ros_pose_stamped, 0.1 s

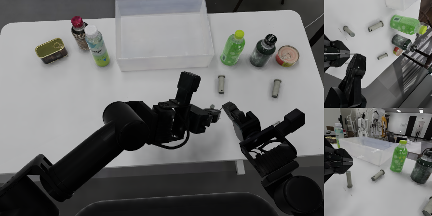R 439 -188 123, 82 33 -47, -35 -35 -87, 2. L 419 -149 114, 32 -77 -56, -61 -61 50, 2. Camera 143 11 846, 38 0 -93, 1 -100 0
right_pose: {position: {x: 0.4393, y: -0.1876, z: 0.1226}, orientation: {x: -0.755, y: 0.407, z: -0.328, w: 0.397}}
right_gripper: {position: 0.0017}
left_pose: {position: {x: 0.4193, y: -0.1486, z: 0.1143}, orientation: {x: 0.851, y: -0.232, z: 0.288, w: 0.373}}
left_gripper: {position: 0.0021}

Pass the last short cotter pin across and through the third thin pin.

right_pose: {position: {x: 0.4393, y: -0.1876, z: 0.1225}, orientation: {x: -0.755, y: 0.407, z: -0.328, w: 0.397}}
right_gripper: {position: 0.0220}
left_pose: {position: {x: 0.4193, y: -0.1486, z: 0.1143}, orientation: {x: 0.851, y: -0.231, z: 0.288, w: 0.373}}
left_gripper: {position: 0.0000}
